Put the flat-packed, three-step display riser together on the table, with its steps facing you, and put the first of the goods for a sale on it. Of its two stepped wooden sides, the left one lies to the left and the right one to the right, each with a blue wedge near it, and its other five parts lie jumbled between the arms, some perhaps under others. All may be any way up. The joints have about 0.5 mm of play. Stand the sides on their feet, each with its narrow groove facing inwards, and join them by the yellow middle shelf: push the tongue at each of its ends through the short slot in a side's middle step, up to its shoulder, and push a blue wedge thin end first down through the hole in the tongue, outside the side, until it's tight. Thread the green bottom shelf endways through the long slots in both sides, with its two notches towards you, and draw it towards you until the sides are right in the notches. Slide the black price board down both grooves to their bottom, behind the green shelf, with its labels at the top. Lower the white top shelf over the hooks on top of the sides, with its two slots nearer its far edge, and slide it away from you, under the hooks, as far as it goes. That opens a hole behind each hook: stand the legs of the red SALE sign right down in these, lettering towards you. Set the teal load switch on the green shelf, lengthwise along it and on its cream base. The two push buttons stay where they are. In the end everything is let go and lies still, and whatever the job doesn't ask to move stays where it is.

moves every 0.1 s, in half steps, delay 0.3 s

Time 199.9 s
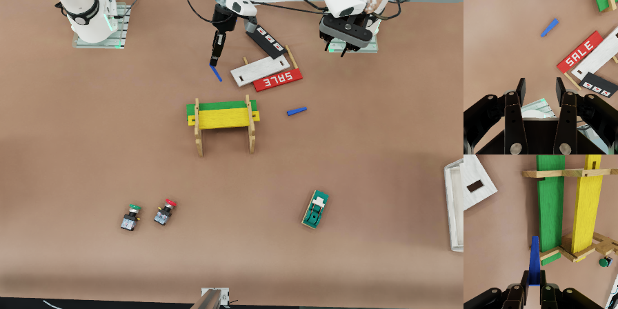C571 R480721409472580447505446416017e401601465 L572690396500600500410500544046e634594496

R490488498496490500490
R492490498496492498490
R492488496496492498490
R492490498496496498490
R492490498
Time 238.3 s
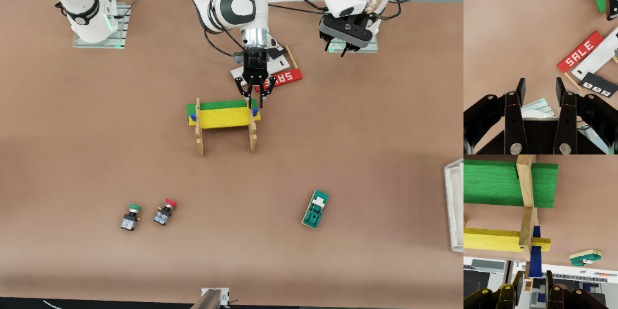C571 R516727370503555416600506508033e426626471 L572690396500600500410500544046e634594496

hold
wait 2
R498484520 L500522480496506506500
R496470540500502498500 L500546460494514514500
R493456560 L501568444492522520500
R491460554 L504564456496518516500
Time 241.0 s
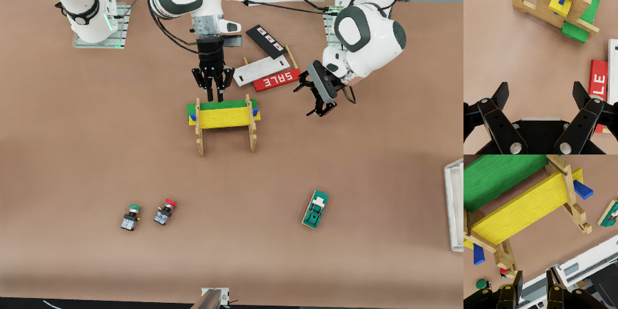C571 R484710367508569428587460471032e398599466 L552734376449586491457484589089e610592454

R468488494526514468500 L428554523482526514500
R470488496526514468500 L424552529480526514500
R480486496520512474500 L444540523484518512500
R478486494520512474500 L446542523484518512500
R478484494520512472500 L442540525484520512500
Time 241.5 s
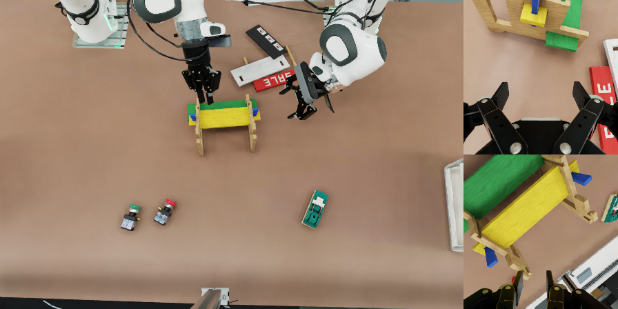C571 R477710365515576437577451459032e390596462 L539743379439579492475489596089e596597448

R474484492522512470500 L432544529482522516500
R480484492518508476500 L448538522486516512500
R474488492524510474500 L472528512490510506500
R468494496530512470500 L492518502494504502500
R470500500532512468500 L502504496
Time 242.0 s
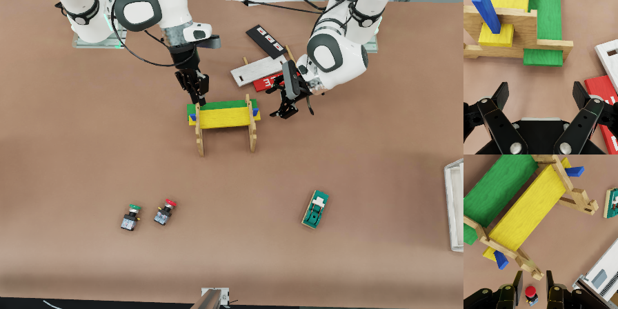C571 R472711365521580444567447449032e385594459 L528749383432573494487496599089e587601445

R474498500524508474500 L504498498
R482496502520506478500 L506496500
R486494504518506480500 L506498502
R490492500518506480500 L508498502
R488494500518506480500 L508500504
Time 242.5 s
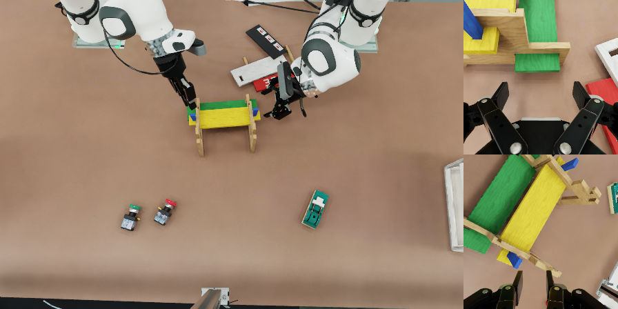C571 R466714364529585457554448434032e381593456 L523753385430572496492498600089e582604444

R484492494518508480500 L508498506
R484494496518508480500 L504498504
R478500498524510476500 L502496504
R478504498530512470500 L498494502
R480506496536514466500 L498494502
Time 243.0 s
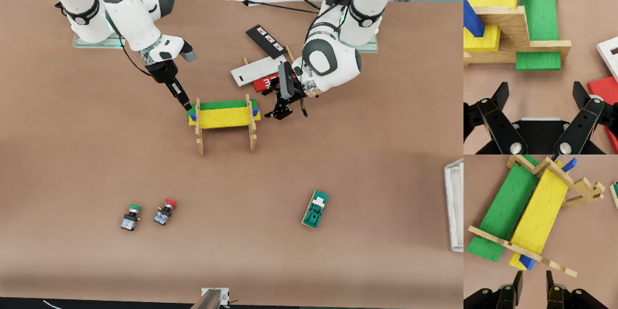C571 R461718366536587468544453423032e379593455 L524753385430571494492500600089e582604443

R482506490538516464500 L498494502
R484520492540516466500 L498494500
R484534498540518468500 L500494500
R486552502542518472500 L500494500
R482570502542518476500 L500494500
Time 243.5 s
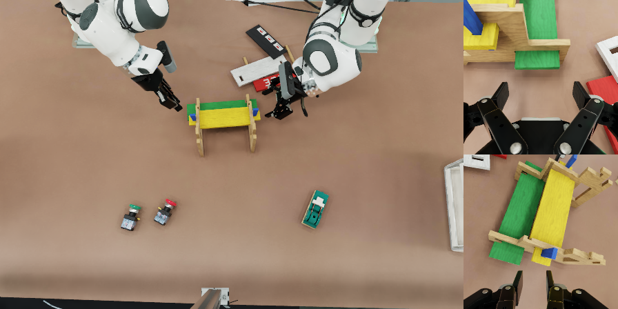C571 R453724370548586484530466411032e378593454 L524754385430571494492500600089e582604443

R488560494530514484500 L500496500
R488566492528512486500
R490566492530514486500
R492564490532514484500 Le492500508
R490566484530514484500 Le490502510
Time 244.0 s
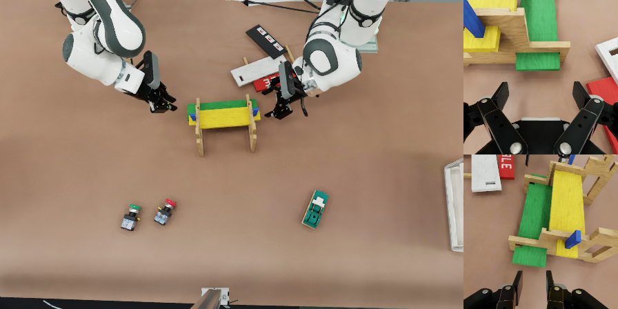C571 R448734376560580501518488402032e378595448 L524753385429570494492500600089e583604443

R496548472520512488500
R498544470516510488500
R502538472514510488500
R506528472510508490500
R512526470506508492500 L500504500
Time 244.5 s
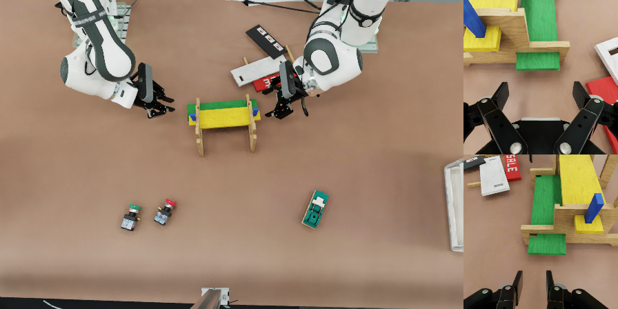C571 R445744381566574513512507401032e383599441 L524752385429570494492500600089e582604444

R520524468502506494500 L500504498
R526522468500504494500 L500506498
R524518468 L500506498
R524520470 L500506498
R526520472 L500506498
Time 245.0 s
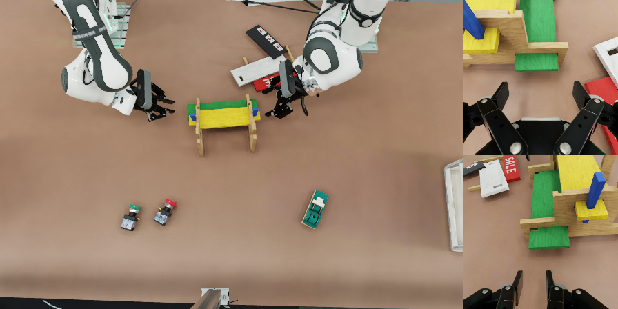C571 R444749382568571516509513401032e385602437 L524752385429570494492500600089e582604445

R526520474 L500506498
R526518474 L500506498
R526518474 L500504498
R524518474
R522516474 Le488504508
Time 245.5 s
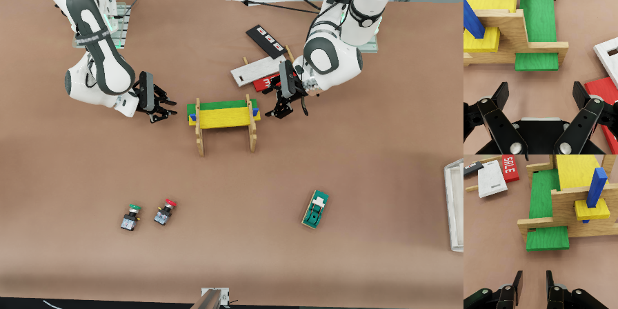C571 R446751382569571516509514401032e387604435 L524752385429570494492500600089e582604445

R520514474 L498500496e490502508
R518512472
R518510472
R514510476
R508510482
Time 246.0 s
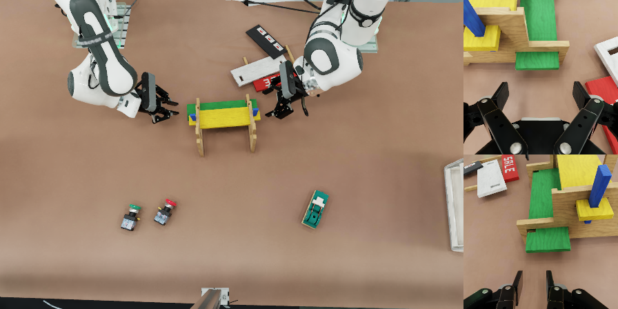C571 R447752382569571516509514401032e388605434 L525753385429570494492500600089e581604445

R500508488
R496502494
R496498496
R496494500
R500494502
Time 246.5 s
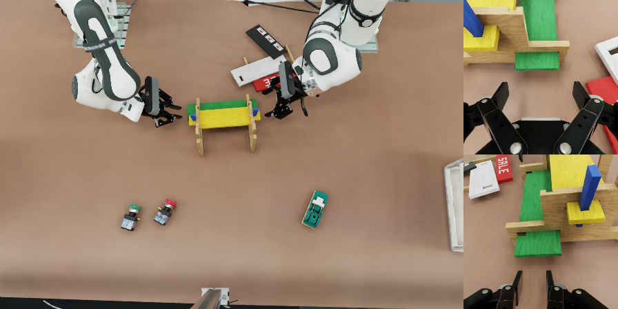C571 R450754379570570515509513401032e390607432 L524753385429571494492500600089e580604446

R500494504
R500494504
R500494504
R500494504
R500494504
R498494502
R498494502
R498494502
R498496504
R498498504
R496500506
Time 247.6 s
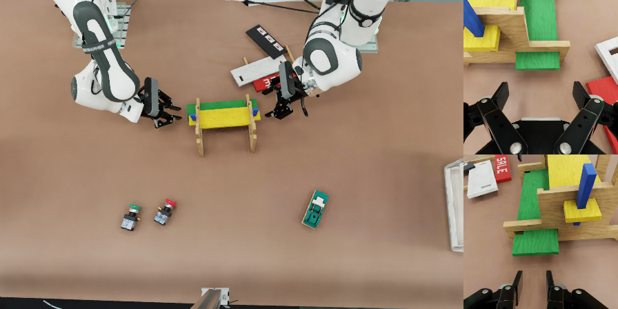C571 R450754378570570515508512401032e390607432 L524753385429571494492500600089e580604446

R496500506
R496500506
hold
hold
hold
